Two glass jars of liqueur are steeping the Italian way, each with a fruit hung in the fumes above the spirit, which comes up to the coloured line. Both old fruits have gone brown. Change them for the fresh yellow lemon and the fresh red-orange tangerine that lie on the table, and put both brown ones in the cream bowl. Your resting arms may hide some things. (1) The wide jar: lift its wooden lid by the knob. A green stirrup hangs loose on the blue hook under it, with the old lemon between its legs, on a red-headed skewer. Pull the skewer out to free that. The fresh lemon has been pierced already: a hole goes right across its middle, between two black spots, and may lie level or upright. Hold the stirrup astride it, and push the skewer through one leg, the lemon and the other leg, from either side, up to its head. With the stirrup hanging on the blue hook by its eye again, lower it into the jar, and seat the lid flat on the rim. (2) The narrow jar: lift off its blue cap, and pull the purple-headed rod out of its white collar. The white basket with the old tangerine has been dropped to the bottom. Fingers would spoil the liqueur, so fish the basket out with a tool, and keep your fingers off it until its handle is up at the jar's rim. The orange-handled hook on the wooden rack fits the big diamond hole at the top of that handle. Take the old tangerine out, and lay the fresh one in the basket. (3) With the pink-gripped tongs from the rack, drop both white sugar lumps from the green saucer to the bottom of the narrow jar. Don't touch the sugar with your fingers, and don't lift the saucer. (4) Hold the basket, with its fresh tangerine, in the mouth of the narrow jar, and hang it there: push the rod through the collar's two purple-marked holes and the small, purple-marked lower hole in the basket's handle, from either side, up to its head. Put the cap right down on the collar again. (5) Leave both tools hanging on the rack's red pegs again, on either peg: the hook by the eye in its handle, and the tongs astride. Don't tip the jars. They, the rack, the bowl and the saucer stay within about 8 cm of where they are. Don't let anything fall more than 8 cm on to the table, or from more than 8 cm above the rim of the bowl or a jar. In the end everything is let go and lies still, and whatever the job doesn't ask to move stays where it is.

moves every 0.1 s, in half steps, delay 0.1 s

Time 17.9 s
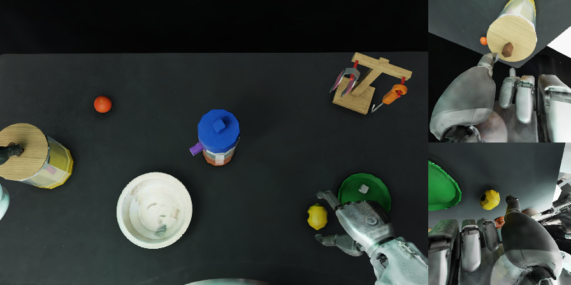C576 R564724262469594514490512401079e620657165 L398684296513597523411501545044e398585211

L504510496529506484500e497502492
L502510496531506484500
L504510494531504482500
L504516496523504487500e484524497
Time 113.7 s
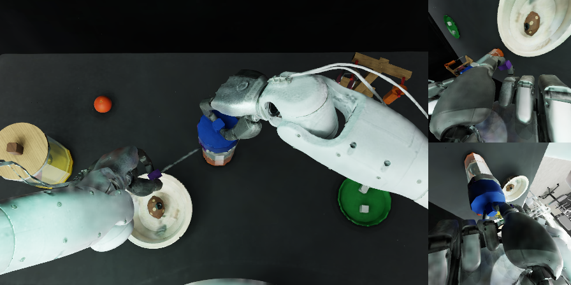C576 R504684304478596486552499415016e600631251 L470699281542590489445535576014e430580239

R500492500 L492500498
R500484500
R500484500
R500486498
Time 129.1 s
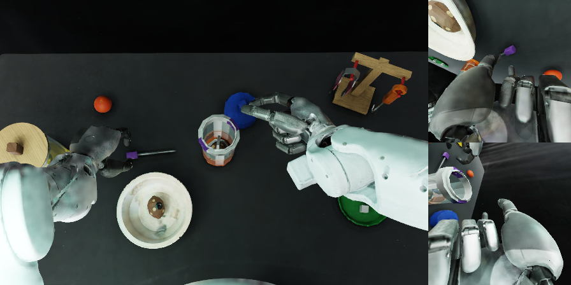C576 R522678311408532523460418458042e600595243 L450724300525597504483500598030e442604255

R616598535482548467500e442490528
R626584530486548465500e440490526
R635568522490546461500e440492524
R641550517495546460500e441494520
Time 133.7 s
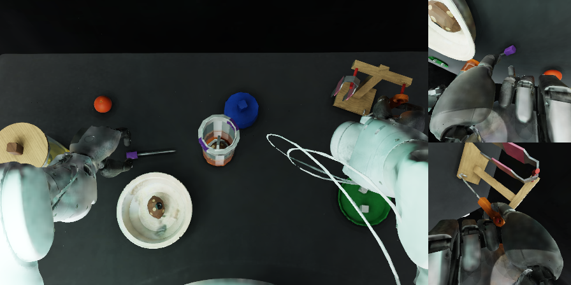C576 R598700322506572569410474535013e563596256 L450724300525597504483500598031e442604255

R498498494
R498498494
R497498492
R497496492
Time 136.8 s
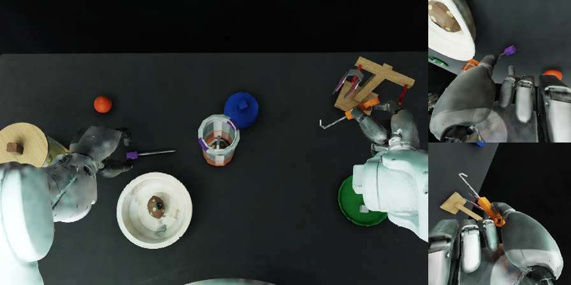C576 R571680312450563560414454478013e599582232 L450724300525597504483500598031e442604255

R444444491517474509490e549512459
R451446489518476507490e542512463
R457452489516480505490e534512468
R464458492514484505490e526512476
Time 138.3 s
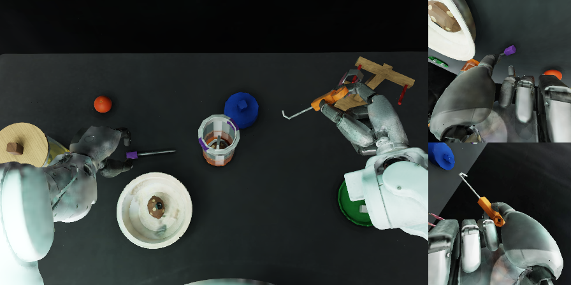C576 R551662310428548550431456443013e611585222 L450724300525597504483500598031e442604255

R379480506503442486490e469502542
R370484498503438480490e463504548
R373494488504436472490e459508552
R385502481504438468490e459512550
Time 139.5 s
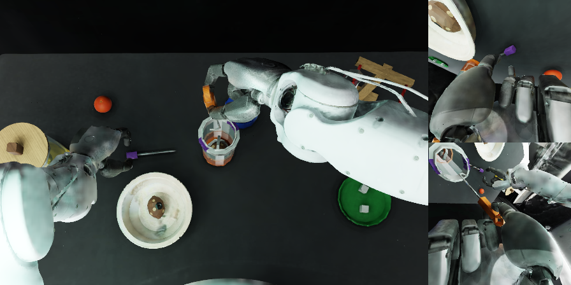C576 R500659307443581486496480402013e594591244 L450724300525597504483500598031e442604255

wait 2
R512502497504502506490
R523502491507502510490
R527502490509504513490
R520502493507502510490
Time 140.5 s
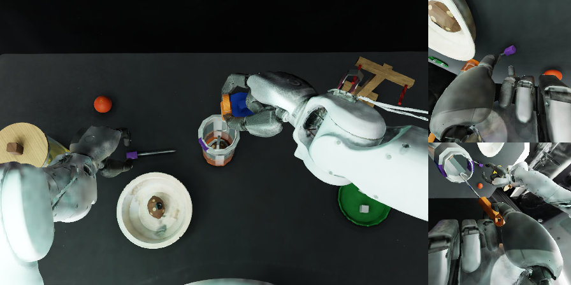C576 R507660304434575495495489401013e604595240 L450724300525597504483500598031e442604255

R508514497
R506524498
R506528498
R504520500
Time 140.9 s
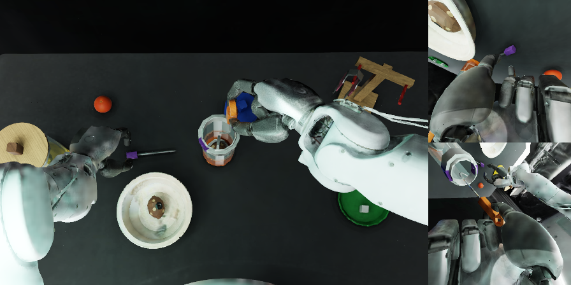C576 R509664303432573497494490401013e606597239 L450724300525597504483500598031e442604255

R502520500
R502526500
R504530498
R504522498
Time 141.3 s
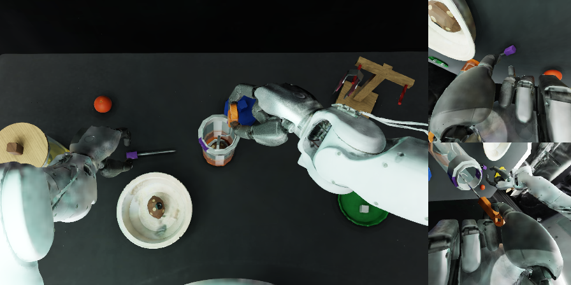C576 R510669303432573497494490401013e605599241 L450724300525597504483500598031e442604255

R502522500
R502526500
R502526498
R502526500
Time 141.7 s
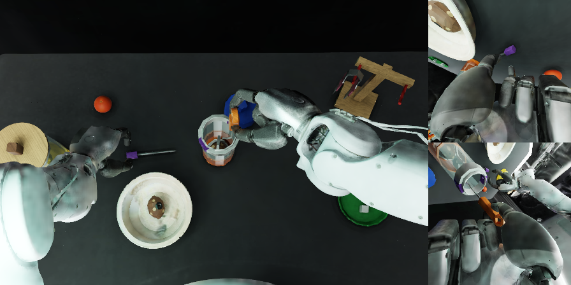C576 R511674303432573497494490401013e605601242 L450724300525597504483500598031e442604255

R500526500
R500526500
R500526500
R500528500
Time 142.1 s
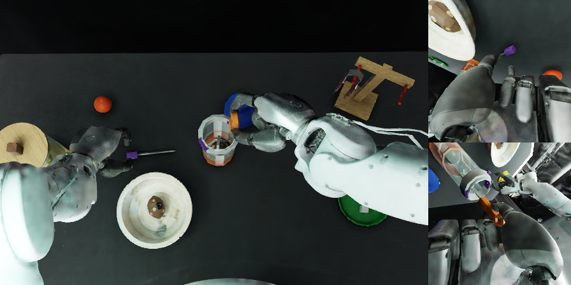C576 R511680303432573497494490401013e604604244 L450724300525597504483500598031e442604255

R500528498
R500516498
hold
R492500499
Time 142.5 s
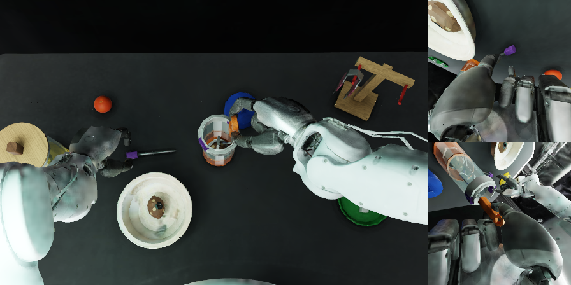C576 R511684303432573496494490401013e603606246 L450724300525597504483500598031e442604255

R486500499
R486500499
R488498499
R490496499
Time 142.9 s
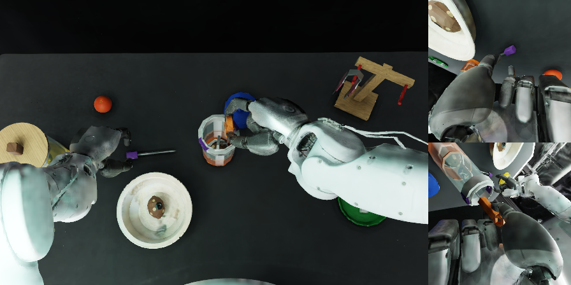C576 R508684303432573497494490401013e602606247 L450724300525597504483500598031e442604255

R490494499
R490492499
R492490499
R496486500
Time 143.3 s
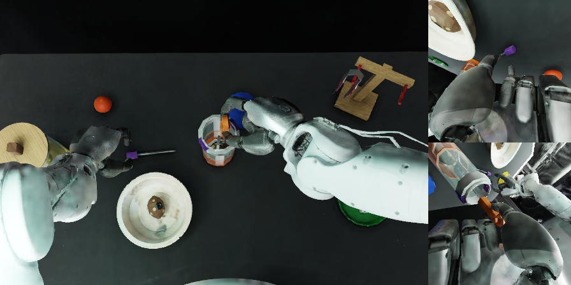C576 R506682303432573497494490401013e601605247 L450724300525597504483500598031e442604255

R498482500
R500476502
R500470502
R500460502
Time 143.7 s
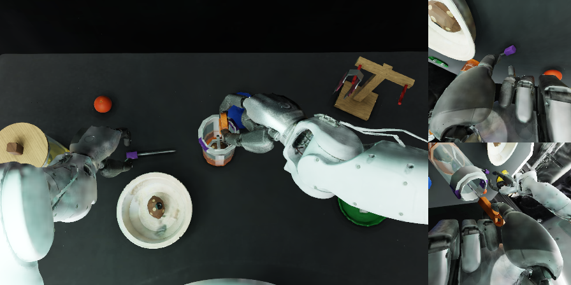C576 R506678303432573497494490401013e601603246 L450724300525597504483500598031e442604255

R502454504
R502450504
R500448504
R500436502
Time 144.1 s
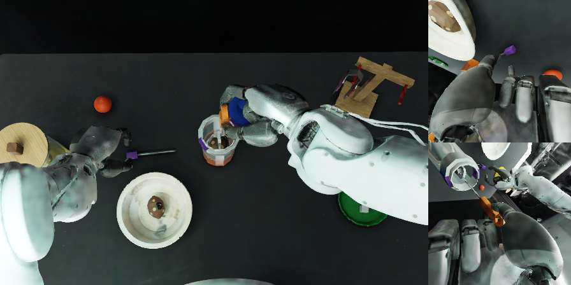C576 R506668304432573496494490401013e603598242 L450724300525597504483500598031e442604255

R502428500
R502424502
R500424502
R500424500
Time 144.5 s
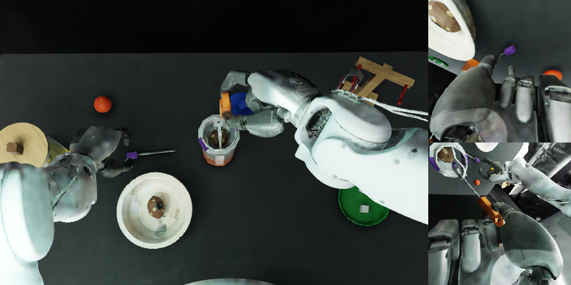C576 R506653304432574496494490401013e605593237 L450724300525597504483500598031e442604255

R502426500
R502424502
R500424500
R500456500
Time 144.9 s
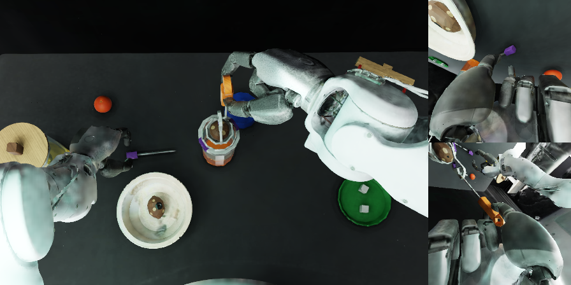C576 R506637304432574496494490401013e606589233 L450724300525597504483500598031e442604255

R500488500
hold
hold
hold
R495502512502498502490
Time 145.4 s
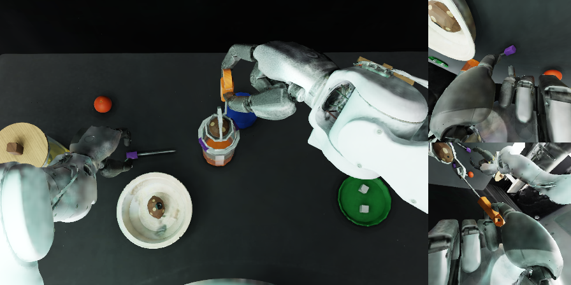C576 R506633304432573497494490401013e606588232 L450724300525597504483500598031e442604255

R489502521506496504490
R487502523506496504490
R487502523506498502490
R486502525506498502490
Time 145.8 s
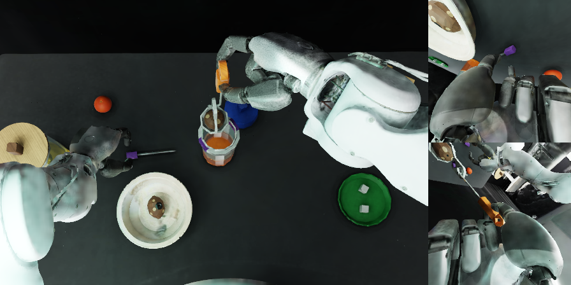C576 R504634308430572498496493400013e604589235 L450724300525597504483500598031e442604255

R484502525506496502490
R485502523506496502490
R489502517
R489510515502496502490
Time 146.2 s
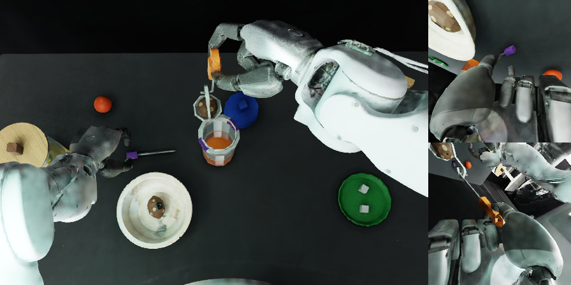C576 R501634313429571499499497400013e601589238 L450724300525597504483500598031e442604255

R489518517502494502490
R489520517502494500490
R487520515
R487522515502496500490
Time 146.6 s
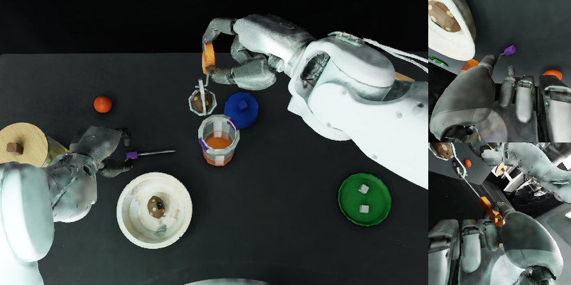C576 R499637317429570497502498400013e598591242 L450724300525597504483500598031e442604255

R489520515502494502490
R489520515502494502490
R491516511
R491518509500496498490
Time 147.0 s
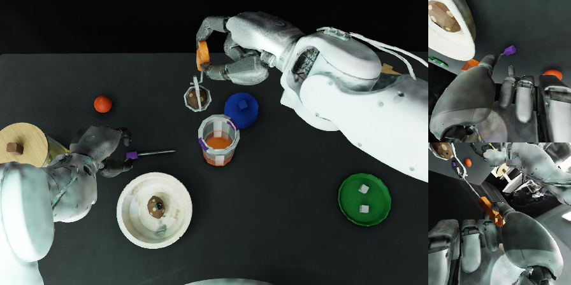C576 R497642320428569496505499400013e595594246 L450724300525597504483500598031e442604255

R491524509
R492528507500496500490
R494526508500494500490
R493526510
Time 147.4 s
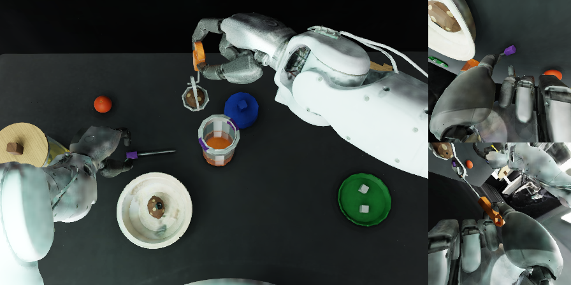C576 R495646322429570494508499400013e593596248 L450724300525597504483500598031e442604255

R492526507498496498490
R492526507498494498490
R494522508
R494524506500496500490
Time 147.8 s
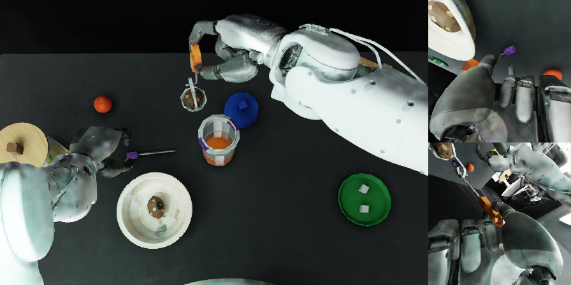C576 R494652324430570491511498401013e589599251 L450724300525597504483500598031e442604255

R494526506500496498490
R494528506498496498490
R494526506
R494528506498496498490
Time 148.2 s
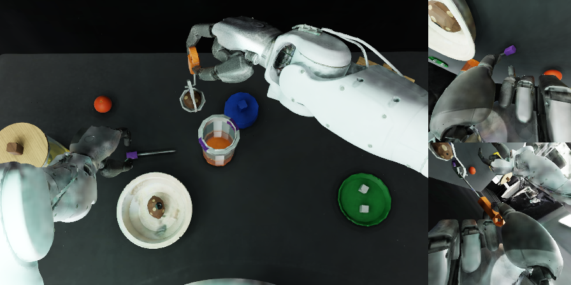C576 R493657325431571488514497401013e587602253 L450724300525597504483500598031e442604255

R494528508500494498490
R492528505
R494522504498496498490
R494522506
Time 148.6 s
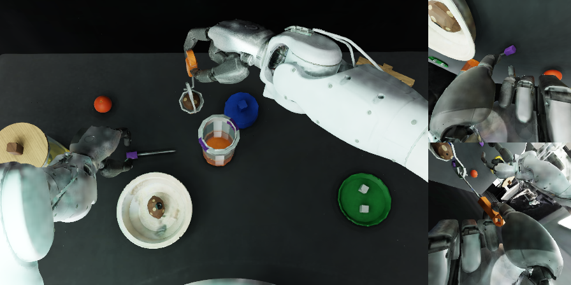C576 R491663326432572486517497401013e584605256 L450724300525597504483500598031e442604255

R494526506498496498490
R494528506
R494528506500496498490
R494528508500494498490
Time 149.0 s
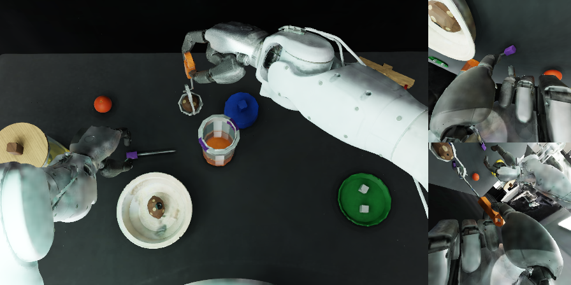C576 R490668328433572484519495402013e580608257 L450724300525597504483500598031e442604255

R494528506
R494528506498496498490
R496522506
R496524502
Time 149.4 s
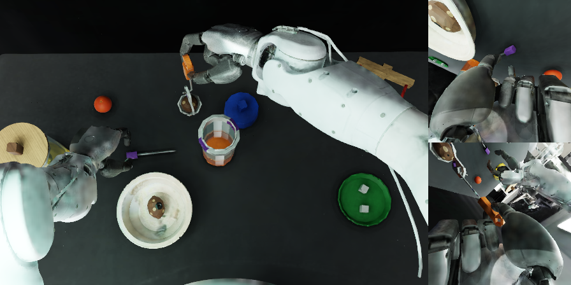C576 R489673330434573481522495403013e577612259 L450724300525597504483500598031e442604255

R496526502500498498490
R496520502
R498518500
R500522500
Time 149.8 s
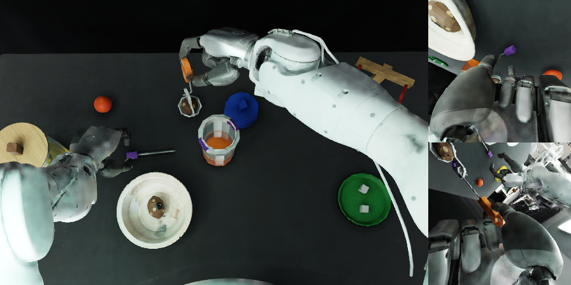C576 R488678330435574481522494403013e575615260 L450724300525597504483500598031e442604255

R500526500
R498526498
R500520498
R500516500
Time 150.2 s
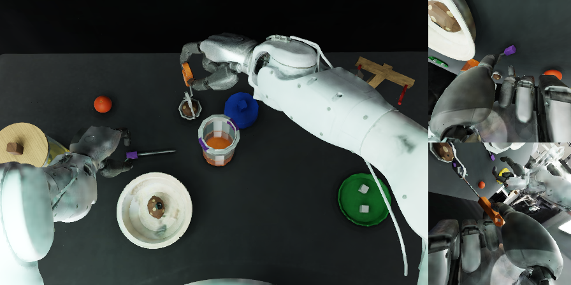C576 R488683330435574481522494403013e574617261 L450724300525597504483500598031e442604255

R504514502
R508510502
R510508505
R512506505
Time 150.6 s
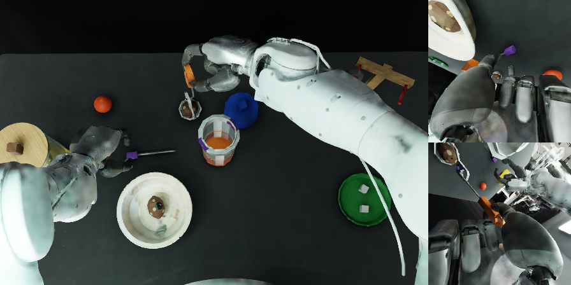C576 R489685330435574481523494403013e574619261 L450724300525597504483500598031e442604255

R514506505
R514504507
R516502505
R516500505
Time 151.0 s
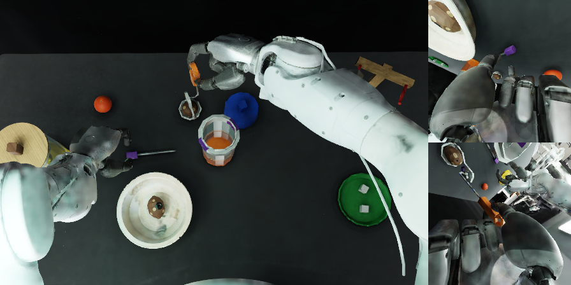C576 R492686332435574481523494403013e575620261 L450724300525597504483500598031e442604255

R512478505
R508458504
R508450504
R508450502
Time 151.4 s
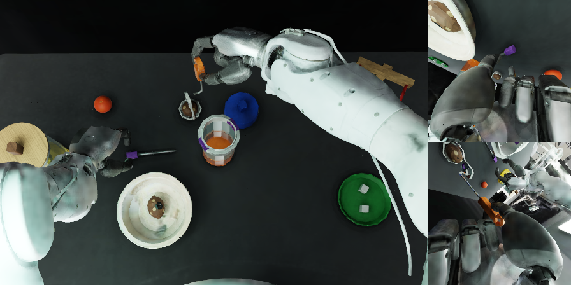C576 R494680333435574481523494403013e576617260 L450724300525597504483500598031e442604255

R504470502
R502492500e506506498
Re506510500
hold
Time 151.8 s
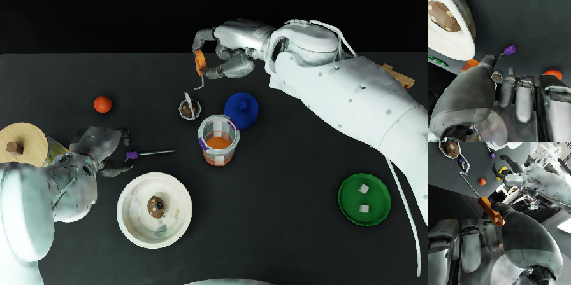C576 R495675333435574481523494403013e578614259 L450724300525597504483500598031e442604255

hold
hold
hold
hold
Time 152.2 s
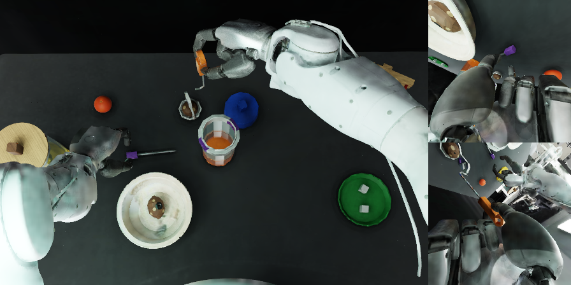C576 R495675333435574481523494403013e579615259 L450724300525597504483500598031e442604255

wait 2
R498500500498500502490e498500500
R492496498498502504490e498496500
R486490493498506508490e500490498
R482484493495510514490e500484498
R482484493491516515490e500480496
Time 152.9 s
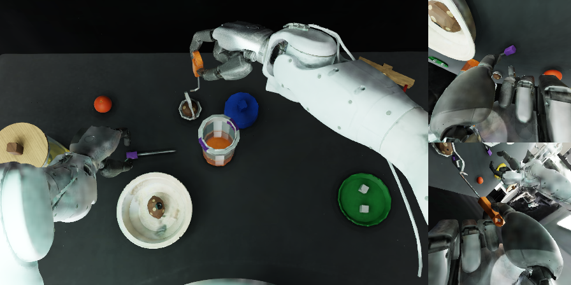C576 R493674332431570481520493402013e579613259 L450724300525597504483500598031e442604255

R485486491489520515490e500476496
R492488494489524517490e500474494
R500494496487528517490e501472492
R510502497483534513490e499470492
